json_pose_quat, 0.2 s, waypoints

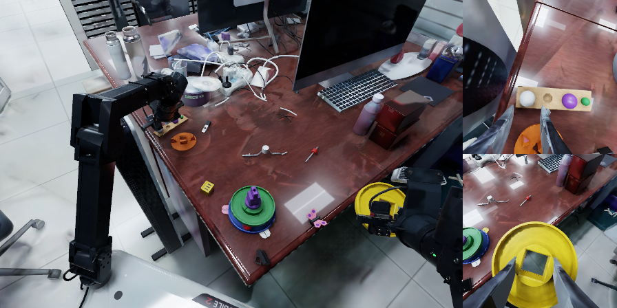R 293 -267 209, 74 19 -65, 24 -97 0, 48. L 483 410 53, 18 47 -86, 94 -35 1, 37. Camera -43 -61 654, 61 24 -75, 36 -93 0
{"right": {"position": [0.293, -0.267, 0.209], "rotation": [0.052, -0.900, -0.110, -0.418], "gripper": 0.048}, "left": {"position": [0.483, 0.410, 0.053], "rotation": [0.145, -0.793, -0.551, -0.217], "gripper": 0.037}}

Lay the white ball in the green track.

{"right": {"gripper": 0.004}, "left": {"position": [0.484, 0.414, 0.040], "rotation": [0.145, -0.795, -0.550, -0.212], "gripper": 0.038}}
